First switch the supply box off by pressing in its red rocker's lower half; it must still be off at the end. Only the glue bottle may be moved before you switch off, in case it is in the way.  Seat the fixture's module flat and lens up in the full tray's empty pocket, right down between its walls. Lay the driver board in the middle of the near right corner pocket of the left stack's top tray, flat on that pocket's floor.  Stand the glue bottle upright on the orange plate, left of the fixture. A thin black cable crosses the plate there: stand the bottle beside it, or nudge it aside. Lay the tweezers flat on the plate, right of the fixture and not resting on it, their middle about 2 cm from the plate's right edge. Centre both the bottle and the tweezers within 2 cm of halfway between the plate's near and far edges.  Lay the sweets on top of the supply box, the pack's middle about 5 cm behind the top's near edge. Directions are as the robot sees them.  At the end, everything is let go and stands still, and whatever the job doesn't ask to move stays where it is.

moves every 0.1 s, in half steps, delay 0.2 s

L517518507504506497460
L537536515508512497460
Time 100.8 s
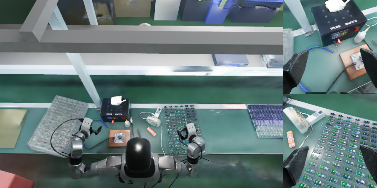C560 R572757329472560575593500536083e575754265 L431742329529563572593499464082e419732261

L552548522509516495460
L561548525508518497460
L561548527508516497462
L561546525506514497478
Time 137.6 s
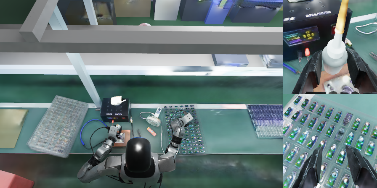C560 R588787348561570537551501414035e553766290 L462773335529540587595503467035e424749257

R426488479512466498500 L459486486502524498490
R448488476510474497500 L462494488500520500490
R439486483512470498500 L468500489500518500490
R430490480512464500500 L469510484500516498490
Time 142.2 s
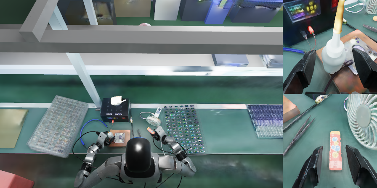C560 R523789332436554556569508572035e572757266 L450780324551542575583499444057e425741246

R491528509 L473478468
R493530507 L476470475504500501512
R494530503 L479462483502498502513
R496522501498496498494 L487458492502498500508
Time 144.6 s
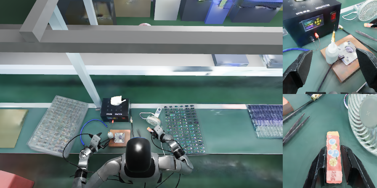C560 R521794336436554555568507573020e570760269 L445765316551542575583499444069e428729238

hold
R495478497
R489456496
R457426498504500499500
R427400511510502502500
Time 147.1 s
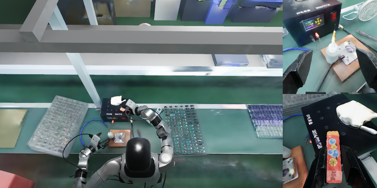C560 R472761362422556528540511591020e537739317 L444765316551542575583499444069e428729238

R471484521509498505500
R470484519509496505500
R478480516511496504500
R484482515511498504500
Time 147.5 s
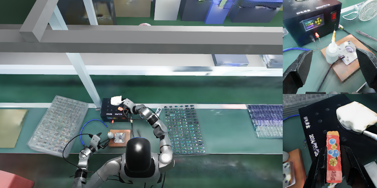C560 R468763364422556526539512591020e532737317 L444765316551542575583499444069e428729238

R486484512511498504500
R481484511509498505500
R485488508509498503500
R487492508509498503500
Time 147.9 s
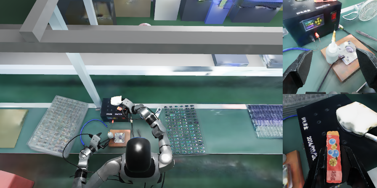C560 R466764365421556527539511592020e530737317 L444765316551542575583499444069e428729238

R491498505509498503500
R490498503507498503500
R492498503504498501514
R494498503504500499513
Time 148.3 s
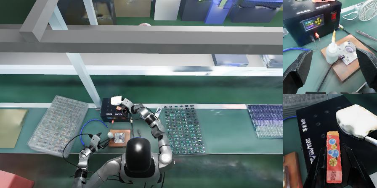C560 R465764366420554527538510592020e529737317 L444765316551542575583499444069e428729238

R494496503502500500509
R493496497
R493496497
R493496497
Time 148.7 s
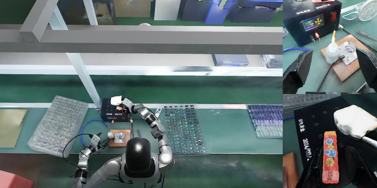C560 R466764367421554528539508592031e529737317 L444765316551542575583499444069e428729238

R496496499
R496496499
R496496499
R496496499
R498498500
hold
R503496506
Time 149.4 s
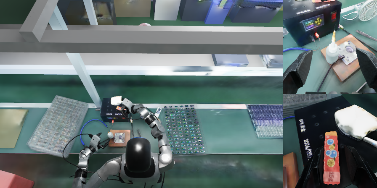C560 R465764366420554527538509592031e528737317 L444765316551542575583499444069e428729238

R505496507
R505496507
R503496506
R503496504
R503496504
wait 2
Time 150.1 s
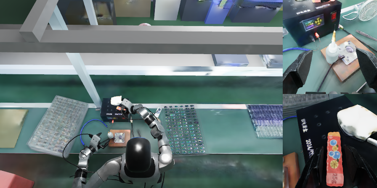C560 R464764366420554527537509592031e528737317 L444765316551542575583499444069e428729238

hold
R506480497
R513464494
R516454487502492498500
R511456480502486498500
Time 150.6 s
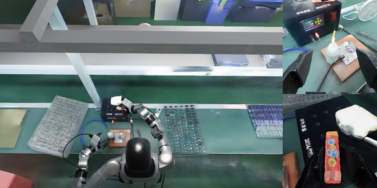C560 R466763367421555528538508592031e529736317 L444765316551542575583499444069e428729238

R510470462505474491495
R512484448508466485495
R516498435513460480500
R520506430517460477500
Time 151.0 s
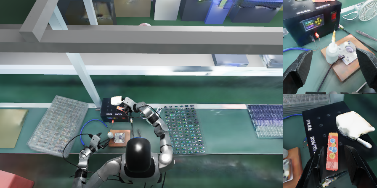C560 R470757364421557524531504595029e534734318 L444765316551542575583499444069e428729238

R521516428517460477500
R526526431516462475500
R526532435518462475500
R527534439518462475500
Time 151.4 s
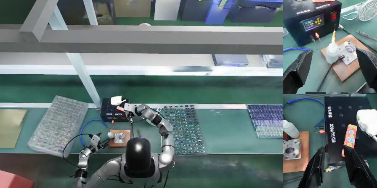C560 R473757353425565511508492599027e541733318 L444765316551542575583499444069e428729238

R527538441519462477500
R528540445517462477500
R529542451517462477500
R528542455515460479500
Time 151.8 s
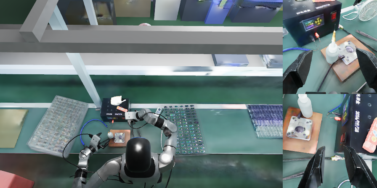C560 R479763343434575503484482597027e546732317 L444765316551542575583499444069e428729238

R526542462515460479500
R527542465513460480500
R526540470513460480500
R527538476513458482500
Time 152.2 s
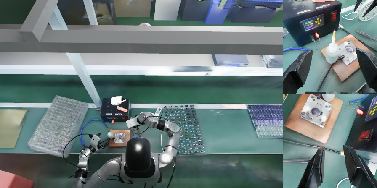C560 R484771335445583496460477589027e550732316 L444765316551542575583499444069e428729238

R523534478511458482500
R524532482511458482500
R523530488512458484500e496510499
R523528488512458484500e496512499
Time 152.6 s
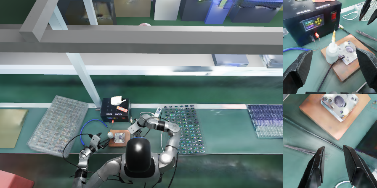C560 R488777329457590490436478574027e551732316 L444765316551542575583499444069e428729238

R521524493510458486500
R521524493510458484500
R519522493508458485500
R517520495508458485500
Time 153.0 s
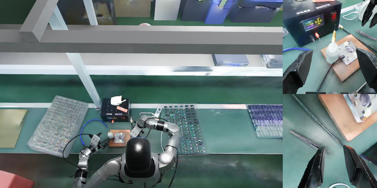C560 R492782327468594486418480554027e550733316 L444765316551542575583499444069e428729238

R518516497508456487500
R518516497508456487500
R518514497508456487500
R518512497508456487500
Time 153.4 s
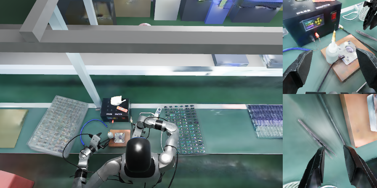C560 R495785326480597484406485529027e547732317 L444765316551542575583499444069e428729238

R516510500508456487500
R516508500508456489500
R514510500508456489500
R514510500508458489500e481482505
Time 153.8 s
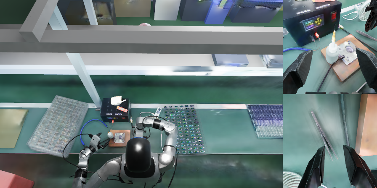C560 R497786325491599486400491502027e544731318 L444765316551542575583499444069e428729238

R512512500509460491500e481484505
R512516500509462493500
R508514499504476497500
R502506502502488500500
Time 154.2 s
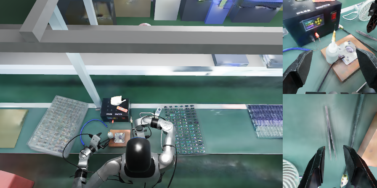C560 R500788324500600491403498476027e541729319 L444765316551542575583499444069e428729238

hold
hold
hold
hold
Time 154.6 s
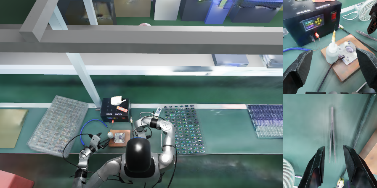C560 R500789324502600493406499467027e541729319 L444765316551542575583499444069e428729238

hold
hold
hold
hold
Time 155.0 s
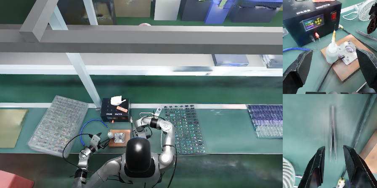C560 R500789324502600493405499468027e541729319 L444765316551542575583499444069e428729238

R500508498500498500495
R500516498500496500495
R502516500500496500494
R504516499
R506516497
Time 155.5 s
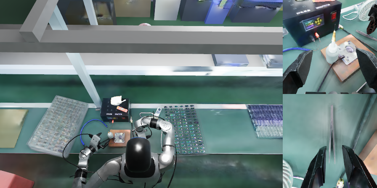C560 R500790324501600493406499467023e540729319 L444765316551542575583499444069e428729238

R505518495
R503518495
R503518495
R503518495
